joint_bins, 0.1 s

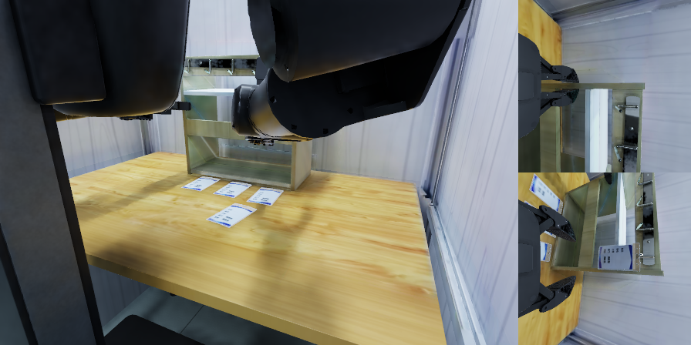R joints 47 -38 10 -138 -20 2 -22, 347 -187 191, 94 18 -27, 19 -98 0, 83. L joints 29 23 -15 -135 13 12 27, 434 179 238, 99 -1 -12, -2 -100 0, 13. Camera -373 -448 329, 87 39 -31, 41 -91 0

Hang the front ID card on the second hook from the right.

127 125 125 125 119 144 128 231 128 128 128 128 128 128 128 0
